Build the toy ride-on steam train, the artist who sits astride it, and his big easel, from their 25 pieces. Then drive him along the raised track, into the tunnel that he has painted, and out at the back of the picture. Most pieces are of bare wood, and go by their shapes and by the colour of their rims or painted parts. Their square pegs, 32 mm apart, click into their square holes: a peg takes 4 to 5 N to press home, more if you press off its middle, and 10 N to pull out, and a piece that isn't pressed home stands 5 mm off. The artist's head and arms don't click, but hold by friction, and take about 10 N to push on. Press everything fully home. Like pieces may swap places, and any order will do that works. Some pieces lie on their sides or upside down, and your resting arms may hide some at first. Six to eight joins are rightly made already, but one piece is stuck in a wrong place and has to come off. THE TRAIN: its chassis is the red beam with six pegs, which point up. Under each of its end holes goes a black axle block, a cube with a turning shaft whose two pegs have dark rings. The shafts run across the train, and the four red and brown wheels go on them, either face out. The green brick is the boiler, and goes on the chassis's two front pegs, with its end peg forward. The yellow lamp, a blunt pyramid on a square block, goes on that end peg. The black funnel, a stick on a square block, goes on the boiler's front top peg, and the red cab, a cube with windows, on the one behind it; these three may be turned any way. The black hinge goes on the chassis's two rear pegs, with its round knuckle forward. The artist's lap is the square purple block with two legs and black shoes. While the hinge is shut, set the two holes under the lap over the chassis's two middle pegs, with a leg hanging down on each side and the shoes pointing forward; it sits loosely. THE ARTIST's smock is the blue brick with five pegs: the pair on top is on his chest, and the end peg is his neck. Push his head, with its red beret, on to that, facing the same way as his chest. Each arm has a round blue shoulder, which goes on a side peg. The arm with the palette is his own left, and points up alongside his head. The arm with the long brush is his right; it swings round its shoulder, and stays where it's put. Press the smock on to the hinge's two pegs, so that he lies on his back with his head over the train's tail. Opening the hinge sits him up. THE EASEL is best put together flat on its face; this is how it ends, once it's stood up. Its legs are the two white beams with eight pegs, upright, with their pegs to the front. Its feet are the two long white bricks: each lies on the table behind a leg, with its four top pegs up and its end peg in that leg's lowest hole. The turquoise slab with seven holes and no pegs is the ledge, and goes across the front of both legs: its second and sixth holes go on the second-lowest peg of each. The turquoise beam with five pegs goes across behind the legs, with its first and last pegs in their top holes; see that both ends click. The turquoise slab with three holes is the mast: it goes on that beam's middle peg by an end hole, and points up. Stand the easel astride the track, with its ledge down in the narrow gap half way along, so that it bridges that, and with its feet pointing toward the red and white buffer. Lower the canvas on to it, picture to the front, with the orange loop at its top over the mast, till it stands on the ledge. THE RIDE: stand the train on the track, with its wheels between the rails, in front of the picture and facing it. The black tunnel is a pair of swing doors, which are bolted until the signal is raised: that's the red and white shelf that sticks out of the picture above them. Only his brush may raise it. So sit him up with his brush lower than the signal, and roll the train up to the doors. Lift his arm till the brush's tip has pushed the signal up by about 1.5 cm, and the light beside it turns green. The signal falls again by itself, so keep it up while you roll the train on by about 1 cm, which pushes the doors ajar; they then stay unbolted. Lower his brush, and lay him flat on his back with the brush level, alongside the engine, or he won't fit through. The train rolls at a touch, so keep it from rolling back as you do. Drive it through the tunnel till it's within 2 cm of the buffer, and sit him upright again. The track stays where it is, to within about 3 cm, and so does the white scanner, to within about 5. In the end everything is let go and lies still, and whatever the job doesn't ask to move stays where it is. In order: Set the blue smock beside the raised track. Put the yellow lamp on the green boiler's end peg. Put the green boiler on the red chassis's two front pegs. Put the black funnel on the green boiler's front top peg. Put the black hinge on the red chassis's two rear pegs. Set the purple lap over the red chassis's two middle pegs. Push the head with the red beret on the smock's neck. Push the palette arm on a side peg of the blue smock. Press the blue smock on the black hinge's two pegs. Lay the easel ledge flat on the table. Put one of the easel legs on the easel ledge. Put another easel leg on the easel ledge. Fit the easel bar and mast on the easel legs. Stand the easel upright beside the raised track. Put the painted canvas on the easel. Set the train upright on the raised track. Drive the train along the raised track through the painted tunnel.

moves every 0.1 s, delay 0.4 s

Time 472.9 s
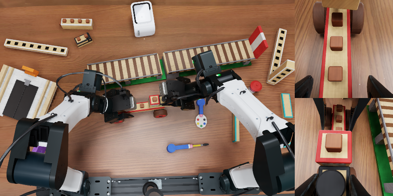C571 R514694313425567498488489599031 L486714311570570510515499401057

hold
hold
hold
L500499501
hold
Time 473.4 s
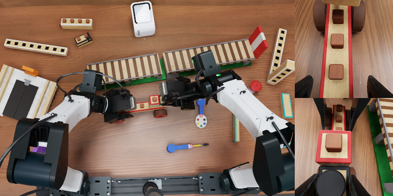C571 R514694313425567498488489599031 L486714311569572510515500401057

L500499501500500499495
L500499501500500499495
L500499501500500499490
L500499501500500499490
L500498501500500499490
L501499501500500499490
L501499501500500499490
L501499501500500499490
L500499501500500500490
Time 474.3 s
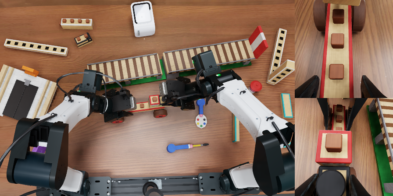C571 R514694313425567498488489599031 L486714311569572510515500401041

L500499500500500500490
L500499501500500499495
L500499500500500500495
L501499500500500500495
L500499500500500500505
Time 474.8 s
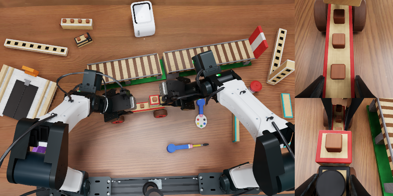C571 R514694313425567498488489599031 L486714311569571511515500401031

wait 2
R500505500499499500490
R500510500
R500513500
R500511499
R500508499
R501507500
R501507500
